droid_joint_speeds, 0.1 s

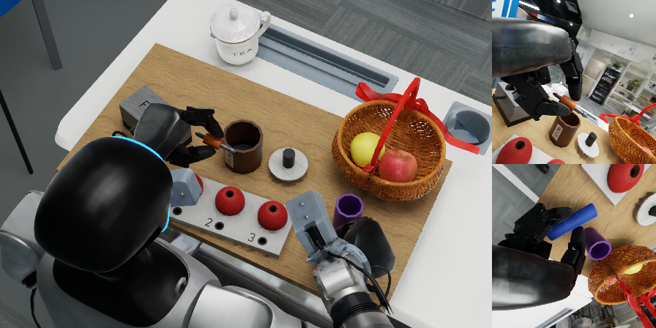R joints -19 -66 41 -26 42 48 -40, 277 -159 107, 11 46 -88, 97 -24 0, 21, tips 13 73 133, 9 99 126, -39 46 65. L joints -5 22 -27 -31 47 32 13, 310 65 200, 56 -50 -66, -74 3 -67, 15, tips 1 -72 122, 5 -99 123, -41 -44 58. Camera -313 -317 1216, 50 26 -83, 46 -89 0

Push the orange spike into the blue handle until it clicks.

[-0.67, 0.12, -0.41, -0.70, 1.06, 1.08, -0.14, 1.00, 0.000, 0.000, 0.000, 0.000, 0.000, 0.000, 0.000, 0.000, 0.000, 0.03, 0.02, 0.06, 0.01, -0.06, -0.02, -0.02, 1.00, 0.000, 0.000, 0.000, 0.000, 0.000, 0.000, 0.000, 0.000, 0.000]
